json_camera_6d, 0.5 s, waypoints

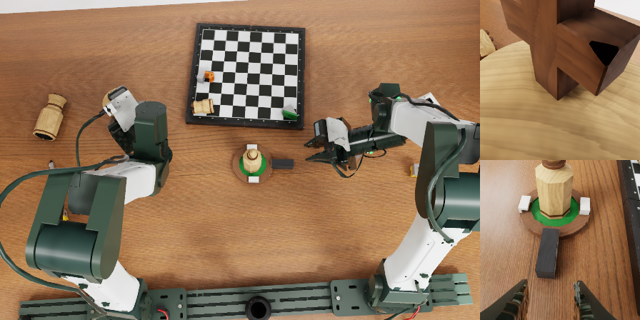R 156 -17 885, -85 20 49, -4 -95 32, 32. L -257 -107 902, -52 -54 66, 80 -58 15, 53. Camera 895, -1 -33 -94
{"right": {"position": [0.156, -0.017, 0.885], "rotation": [-0.529, -0.255, -0.809, -0.040, -0.945, 0.324], "gripper": 0.032}, "left": {"position": [-0.257, -0.107, 0.902], "rotation": [-0.298, -0.604, -0.739, 0.799, -0.582, 0.153], "gripper": 0.053}}

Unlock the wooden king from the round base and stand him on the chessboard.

{"right": {"position": [0.156, -0.017, 0.885], "rotation": [-0.529, -0.254, -0.810, -0.040, -0.946, 0.323], "gripper": 0.032}, "left": {"position": [-0.267, -0.095, 0.914], "rotation": [-0.279, -0.615, -0.738, 0.789, -0.584, 0.188], "gripper": 0.013}}
